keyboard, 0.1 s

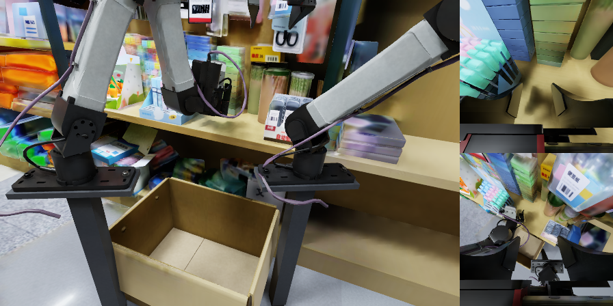R 95 -24 623, -11 55 83, 99 -1 14, 87. L -51 230 776, 7 15 99, 99 11 -8, 66. Camera 285, 2 46 89, 100 -5 0

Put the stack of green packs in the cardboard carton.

L> d5 r6 w8 i1 e2 l1 z18
